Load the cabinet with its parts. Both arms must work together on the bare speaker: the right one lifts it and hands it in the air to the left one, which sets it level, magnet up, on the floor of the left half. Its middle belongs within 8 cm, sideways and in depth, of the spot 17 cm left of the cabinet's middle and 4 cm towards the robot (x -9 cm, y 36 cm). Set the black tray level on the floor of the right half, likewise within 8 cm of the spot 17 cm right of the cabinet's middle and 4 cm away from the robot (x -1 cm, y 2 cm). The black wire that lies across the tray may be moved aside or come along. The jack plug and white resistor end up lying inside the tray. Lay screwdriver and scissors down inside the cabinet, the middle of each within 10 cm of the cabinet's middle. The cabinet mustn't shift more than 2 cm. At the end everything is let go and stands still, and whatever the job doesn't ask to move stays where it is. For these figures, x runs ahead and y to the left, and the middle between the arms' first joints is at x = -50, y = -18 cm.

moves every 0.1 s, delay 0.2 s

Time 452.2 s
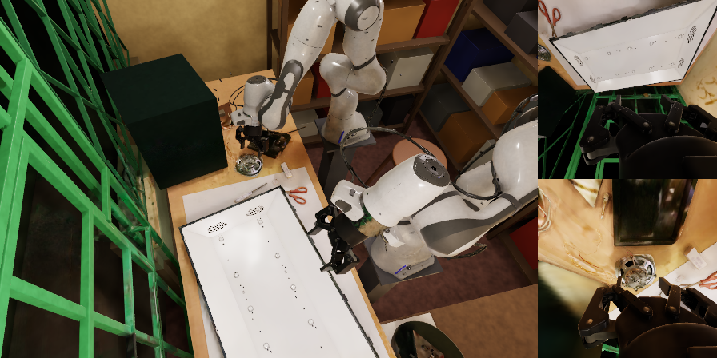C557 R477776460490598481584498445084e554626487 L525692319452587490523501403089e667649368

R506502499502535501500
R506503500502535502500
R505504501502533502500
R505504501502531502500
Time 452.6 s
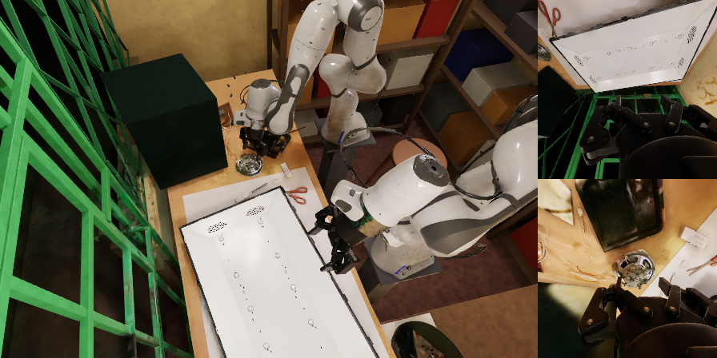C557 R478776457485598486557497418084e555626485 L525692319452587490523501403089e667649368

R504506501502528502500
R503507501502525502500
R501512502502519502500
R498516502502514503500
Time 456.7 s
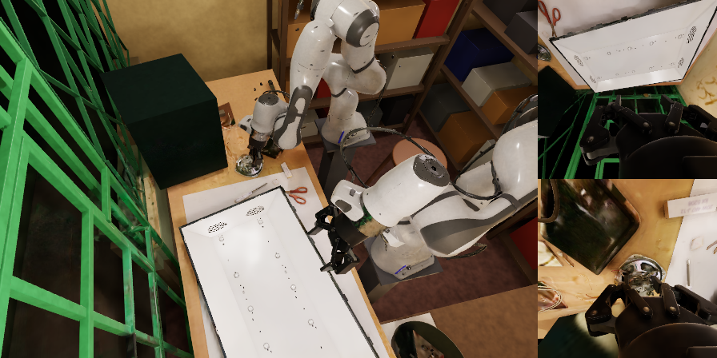C557 R478784457480598495523500403057e551630475 L525692319452587490523501403089e667649368

hold
R501495501 L498502504500503500500
R502490501 L495504508500507500500
R505473500 L489510521499516499500
R510459497499499500490 L482515532500525499500
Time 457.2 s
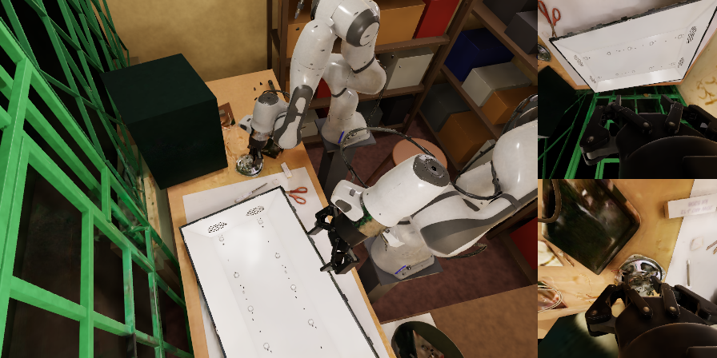C557 R478783457480598496523501403057e552630476 L525692319452587490521500402089e667649366

R516440487499493500490e575480526 L474520545500535499500
R522425478498487499490e605486513 L468524554501541499500
R524415459498475499490e616492506 L465526558501545499500
R520401439497463502490e625497503 L464527560501547499500
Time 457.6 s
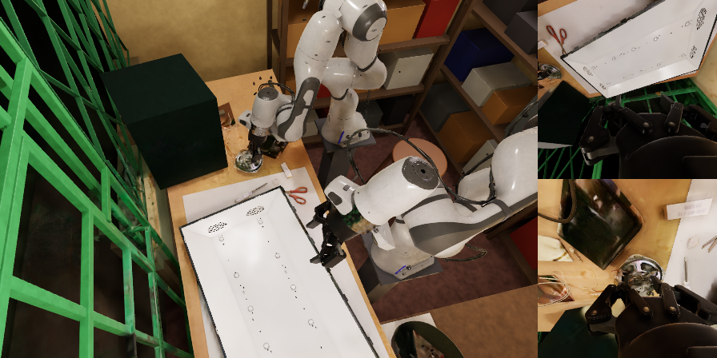C557 R480778459482598497524502403057e559627478 L520697329453588501492498400089e665646357

R511393418495451505490e621499503 L464527559500547499500
R505386399493441507490e613501504 L463525557500547498500
R500386382490433509490e599501505 L462523556500547498500
R498389369488427509490e581501507 L460522555499547498500
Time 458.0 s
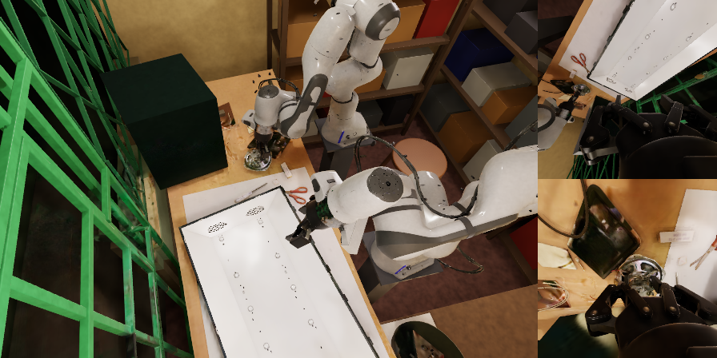C557 R488775458491600499537503407057e569626478 L511707347460589522447497415089e655639339

R497398367488426509490e559501507 L459522554498546498500
R497413377489432509490e534501505 L458523553498546498500
R494434402491445509490 L458526555498546498500
R490453426493457507490 L459529556497546497500
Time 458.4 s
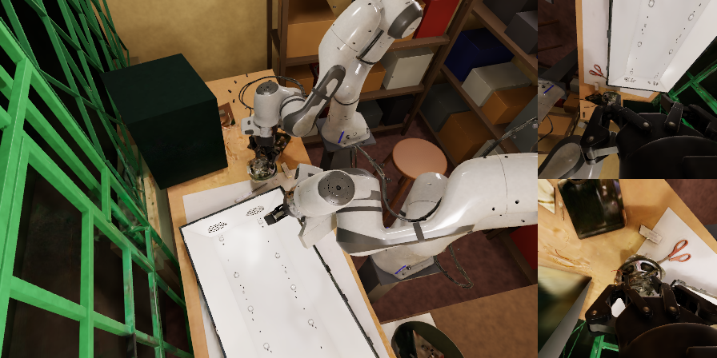C557 R493754426497599486588496453057e580625480 L501716367478590539411498455089e631630329

R487464444494466506490 L464534555497541497500
R486470449495472505490e483499499 L468538553496536497500
R485472456495479505490e487500497 L476537543497526497500
R483472462495484505490 L483534535497517498500
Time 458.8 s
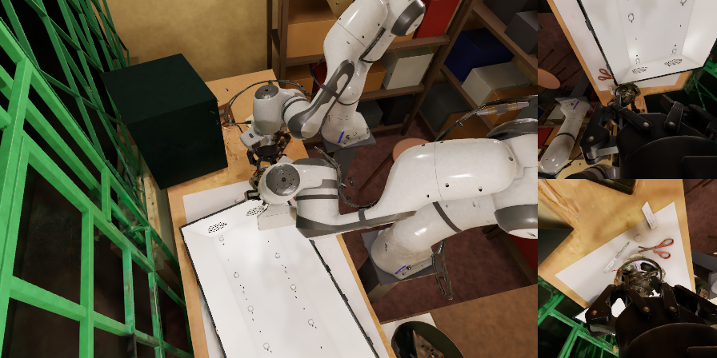C557 R495750415501599484598496481057e580625481 L494725382494590543401498490089e610625334

R482473470495489506490 L489524522498509498500
R482474475496492506490 L493515514499505499500
R483475478496494506490 L493505507
R483475479497495507490 L494499503
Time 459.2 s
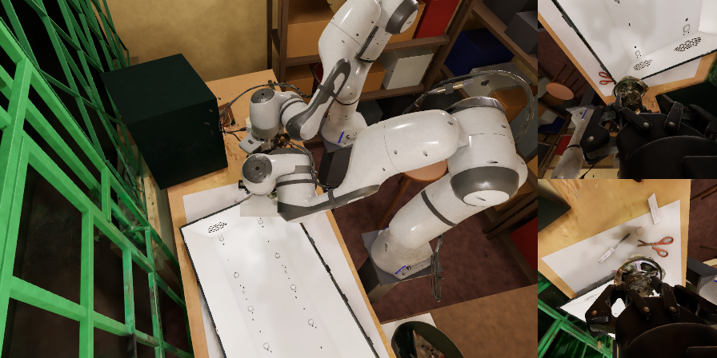C557 R495749410504598482599494491057e576624481 L491735391502592540400501503089e596623345

R483475480497496507490 L494496502
R483475480497496507490 L495495502
R485478483498497506490 L496495503
R489484490499498505490 L496495504
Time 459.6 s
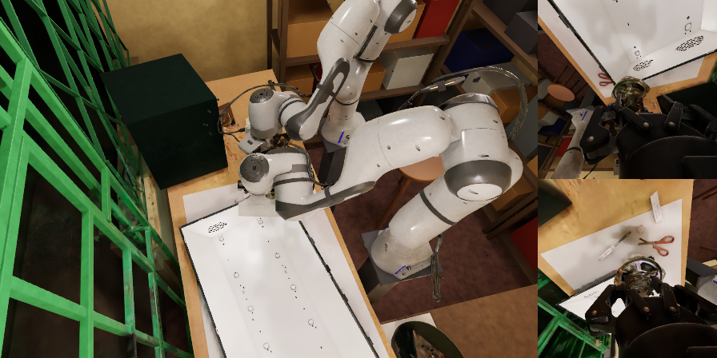C557 R493747408503598480600496494057e575624481 L490736391502592539400501504089e595623347

R495492497500499503490 L497496503
R499498501 L499498502
R501501503
R502502502
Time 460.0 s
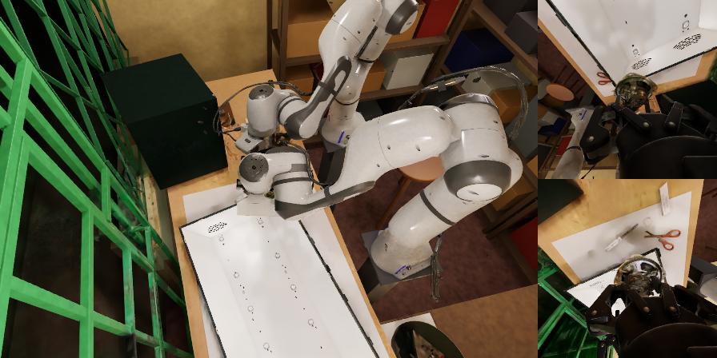C557 R490742405499598479600500496057e576625480 L489735392501591540400499504089e595623347

R502502502
R501502501
R501502501
R501502501
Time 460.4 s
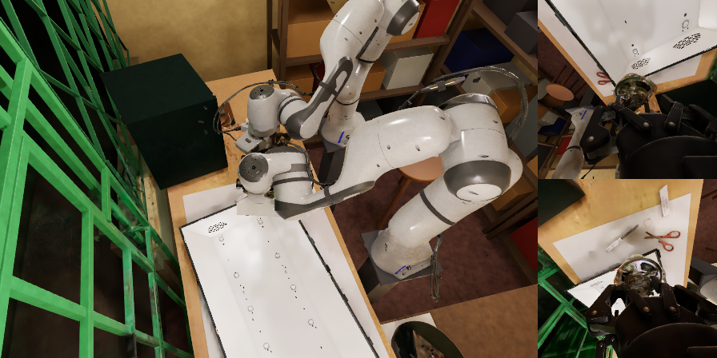C557 R490742405499598480600500496057e577625480 L489735392501591540400499504089e594623347

R501502500
hold
hold
hold
hold
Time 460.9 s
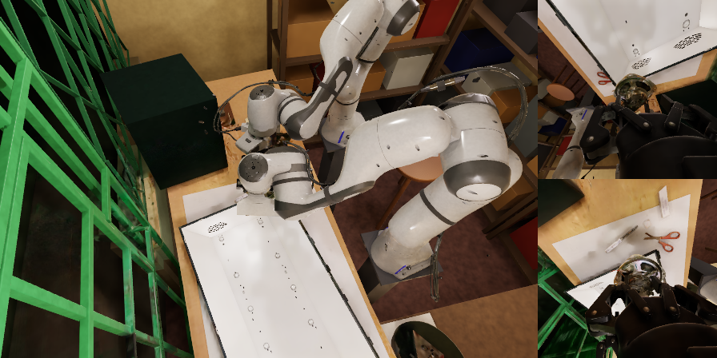C557 R491743405499598480600500496057e577625480 L490735392502591540400500505089e594623347

L500504503
L501508507
L503514512
L504519516
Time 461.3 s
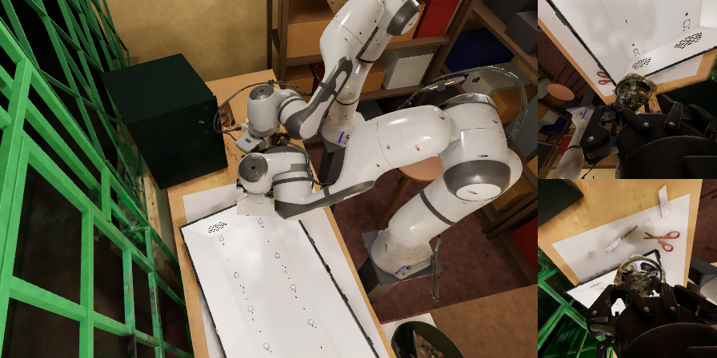C557 R491743405499598480600500496057e577625480 L490736393502591541400500504089e594623348

L503521516
L502521514
L500517510
L500514507499499503500
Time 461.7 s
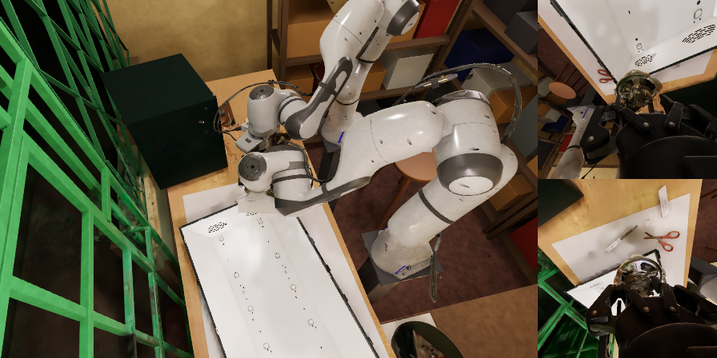C557 R491743405499598480600500496057e577625480 L491740398505591541400503505089e592624352

L500509504500499503500
L500506502500499503500
L500505500500499503500
L500504500499499503500
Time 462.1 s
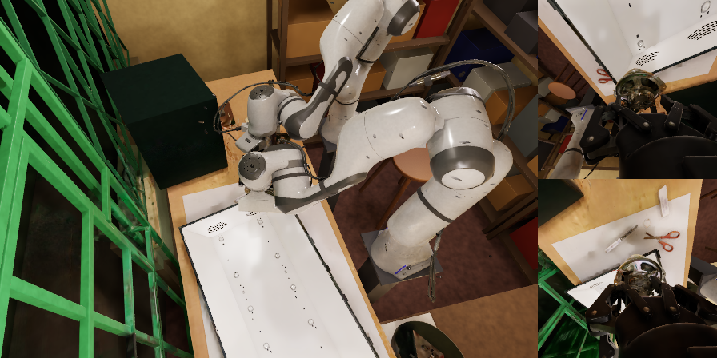C557 R491743405499598480600500496057e577625480 L491742399505591541400503506089e590624354

L500504500499499503460
L500504500499499503460
L501504500499499502460
L502503499500499502460
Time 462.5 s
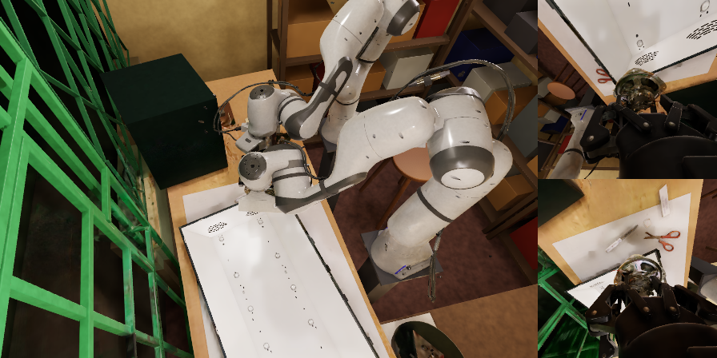C557 R491743405499598479600500496057e577625480 L491742399504591541400501505077e590624354

L501501499500499501460
L503500499500499500460
R499498500 L502499499501499500460
R499498500 L502499499501500500460
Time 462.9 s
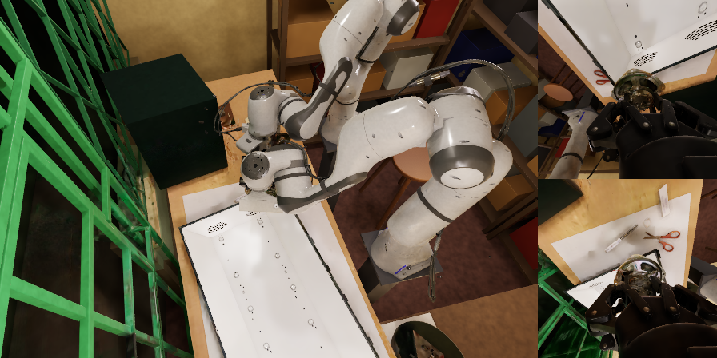C557 R491743405499598479600500496057e577625480 L491743399502591540400500505059e590624354

R499498500 L502499499
R498498501 L502499500
R498498501
R498498501
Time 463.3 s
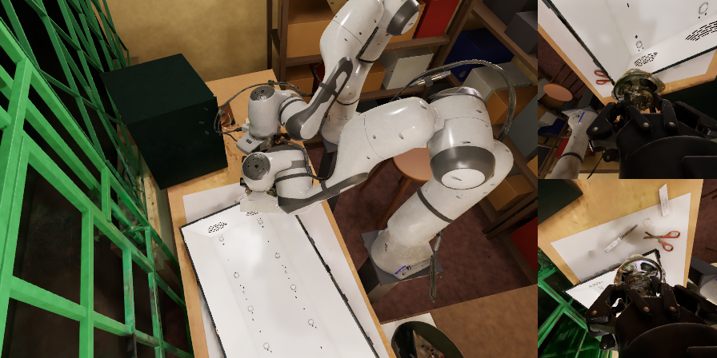C557 R491743405499598479600500496057e577625480 L491743399502591541400500504059e591624353

R498498501
R498498501
R498498501
R498498502
R498498502
R498499502
R498499502
R498499502
R498499502
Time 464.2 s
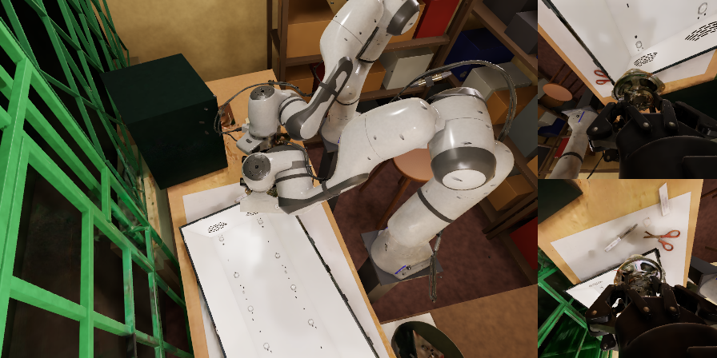C557 R491743405499598479600500496057e577625480 L491743399501591541400499505059e591624353

R499499502
R499499502
R499499502
R499499502
R499499502
R499499502501500500522
R499499502501500500522
R499499502501500500522
R501501501501500500514
R504502499 L498498500
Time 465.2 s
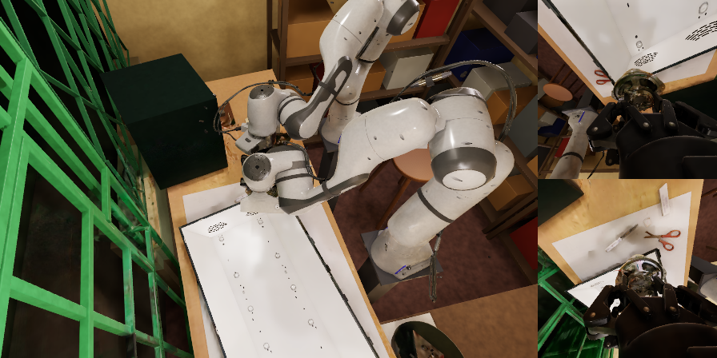C557 R489742405499598478600500495077e577625480 L492744399502591541400500505059e591624353

R507504499 L495496500
R507505500 L494495500
R507505500 L494496500
R505504501 L494496500
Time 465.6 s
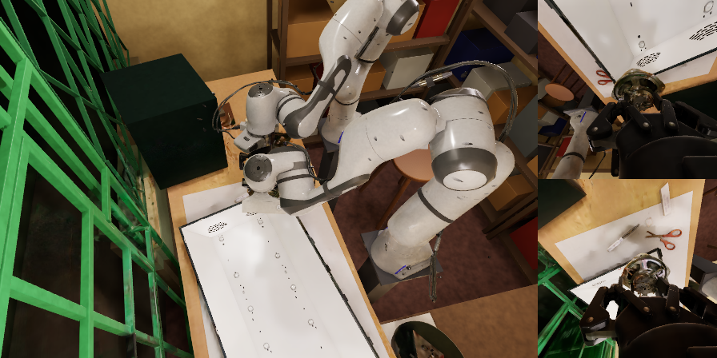C557 R489742405499598478600500495079e577625480 L493744399502591541400500505059e591624353

R503503502 L495498500
R501503503 L496499499
R500503504 L498500499
R500499508 L499501493
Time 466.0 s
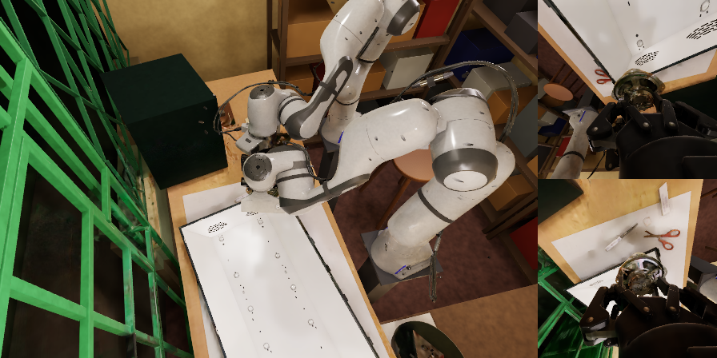C557 R491742404499598479600500496079e577625480 L491743399501591542400499505059e591624352

R500495512 L499502487
R499489527500502500500 L500503469
R499485540500503500500 L501503454499500499490
R498491558501508500485e552511487 L506504435499499499490
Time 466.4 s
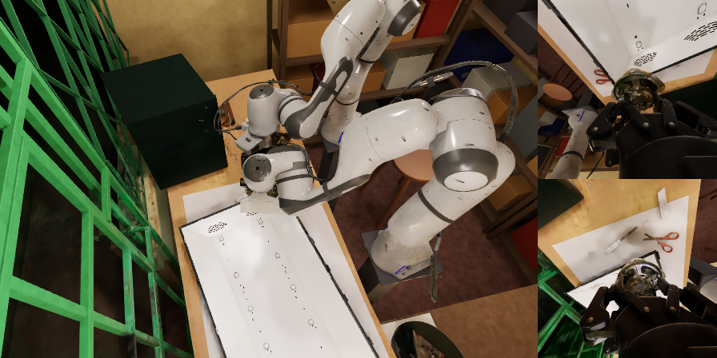C557 R490742410500598481600498493079e581625479 L490743395501591542400499504059e592624351

R497497570502512500485e552513484 L511505423
R495509578503517501475 L519505417500498499490
R493516583504519501486 L525505417501498500490
R491523582504521500475 L529506420501497500490
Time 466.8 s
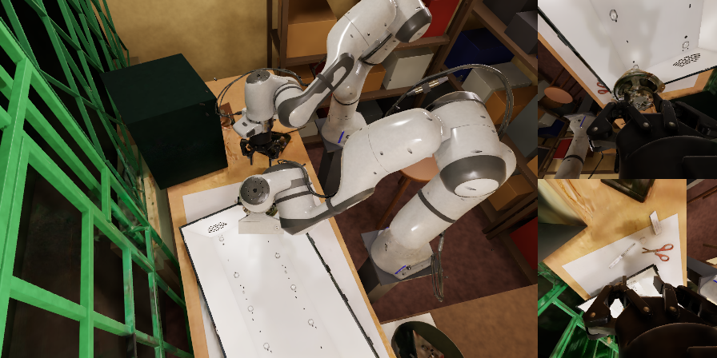C557 R489742427500599484598497481064e588627476 L490744375500592540400500501059e593624348

R489526580503522499485 L531506423502497500490
R485527577503524499479 L531507425502497500490
R482528575503525500487e473497494 L531508426502497500490
R479529574503525500486e461495498 L530508426501497500490
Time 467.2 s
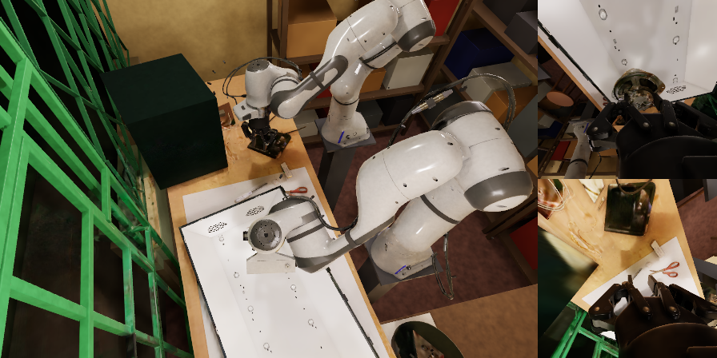C557 R486750453499600491591497459038e591629472 L496746348498592540400500495059e597623341

R477532572504525499493 L528509426500497500490
R475536569504524499491 L527509425500497500490
R474539565503524498500 L525509423500497500490
R476544552501520499495 L523510420499497499490
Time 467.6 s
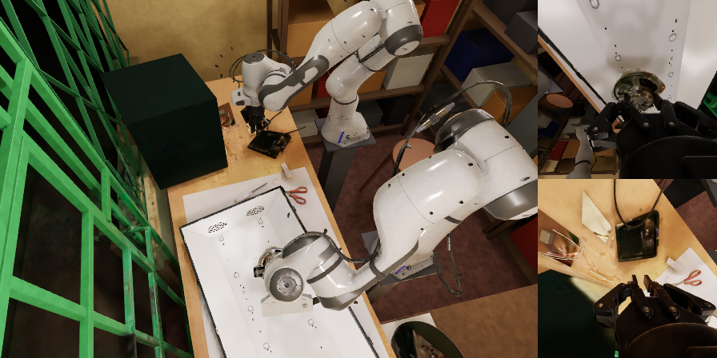C557 R481758479499600498577500436023e580628471 L504749324495591541401499489059e599624337

R477548539498516500500 L520510418499497498490
R480546516495511501500 L519512417498497497490
R480542500493507503500e441505532 L518515414496497496490
R480531491493505504500e457509511 L518522414495498495490
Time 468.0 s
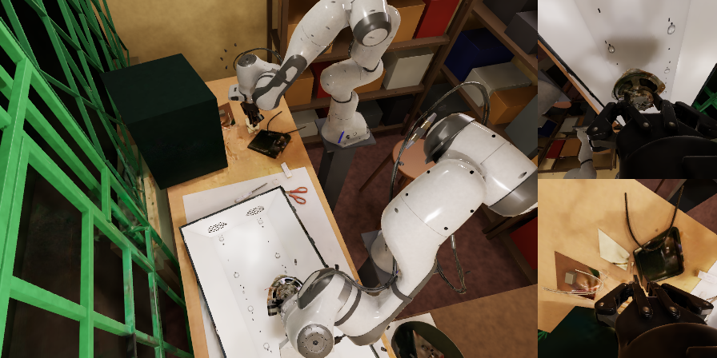C557 R479773498504600505564502423018e560627479 L513750297489589544402496482059e589626339

R482525491495503504500e467511496 L518528415496498495490
R486518492497501504500e477509491 L515542434497499495490
R489510497498499503500 L511553451499500495490
R489502499499498504500 L506556473499501495490e455533476
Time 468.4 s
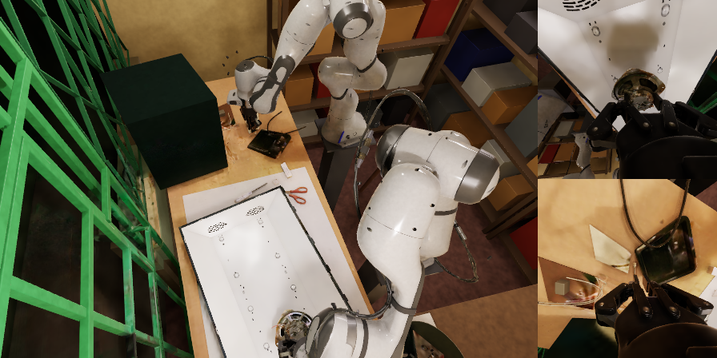C557 R477780496503600501560499420018e551628483 L518756274487591540403496478059e571632340

R487497498499498504500 L502553487500502495490e468527477
R487495497498498504500 L499540493499501497490
R488495497498498504500 L498528493
R491496498499499503500 L499516492
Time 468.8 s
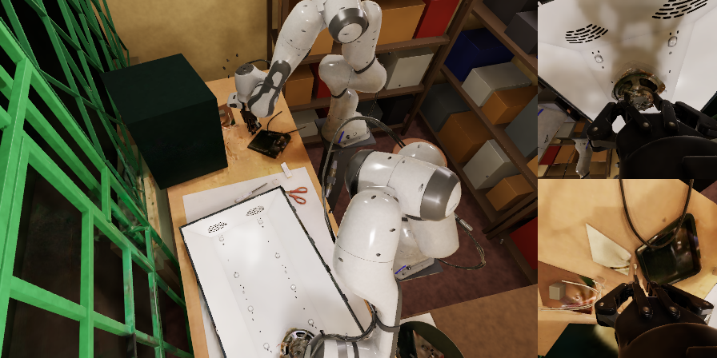C557 R476781497503600501560499420018e549629482 L519769271491590542402500478059e561639335

R495498499 L500510492e500502493
R498499499 L501506493e502501493
L502505493
L503504494
